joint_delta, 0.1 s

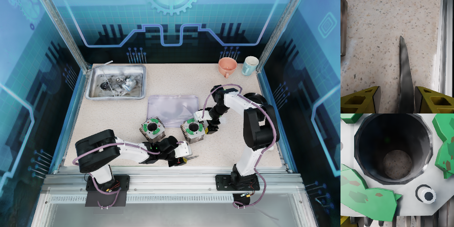R joints 13 104 68 -58 -29 -97, 278 -159 66, -16 47 -87, 95 33 0, 72. L joints -67 96 34 16 9 9, 125 -57 28, 13 -69 -71, -98 -17 -1, 36. Camera -169 2 960, 50 1 -86, 0 -100 -1

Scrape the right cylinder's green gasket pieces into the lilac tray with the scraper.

R500500500500500500474 L497536491531513512499
